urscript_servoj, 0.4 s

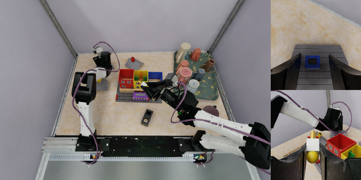R joints 49 62 30 47 -6 12, 233 -5 306, 56 79 27, 83 -52 -19, 22. L joints -9 129 87 16 -37 -20, 599 316 73, 80 50 -35, 55 -84 5, 49. Camera -110 21 863, 50 3 -87, 0 -100 -3
servoj([0.8579, 1.0807, 0.5276, 0.8140, -0.0993, 0.2018]) # right
rq_move(193) # right
servoj([-0.1504, 2.2560, 1.5208, 0.2805, -0.6524, -0.3464]) # left
rq_move(114) # left

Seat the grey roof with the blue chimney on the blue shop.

rq_move(255) # right
servoj([-0.1496, 2.2661, 1.5143, 0.2555, -0.6501, -0.3425]) # left
rq_move(113) # left
